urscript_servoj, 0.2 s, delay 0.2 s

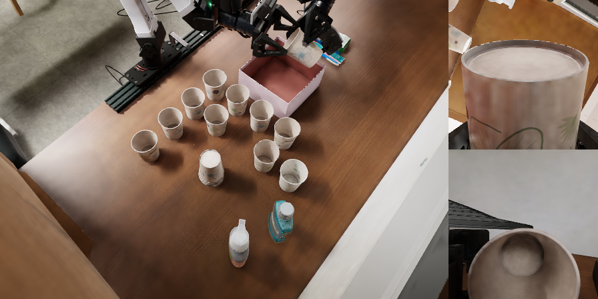R joints 31 78 31 47 16 0, 381 -81 263, 97 24 -4, 24 -97 1, 92. L joints -23 111 62 46 53 -115, 405 -70 248, 24 -97 -2, 45 9 89, 66. Camera 665 -661 871, -30 35 -89, 76 65 0
servoj([0.5391, 1.3644, 0.5358, 0.8155, 0.2839, -0.0057]) # right
rq_move(10) # right
servoj([-0.4029, 1.9334, 1.0884, 0.7955, 0.9257, -2.0015]) # left
rq_move(78) # left

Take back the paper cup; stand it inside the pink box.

rq_move(43) # right
rq_move(93) # left
